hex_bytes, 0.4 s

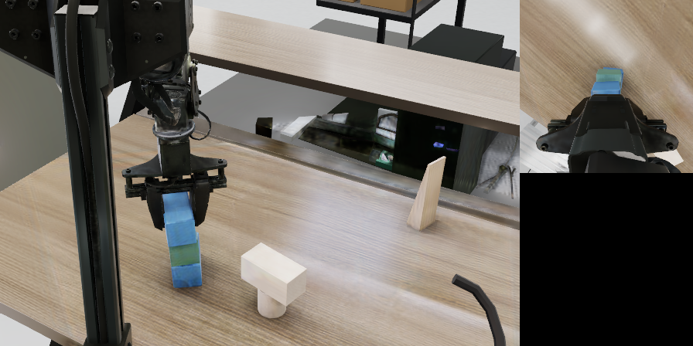R -85 423 613, 0 100 -2, 98 1 21, 29. Camera 502, 0 52 85, 100 0 0

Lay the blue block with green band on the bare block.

604A016D47EB7DA3DCA5A
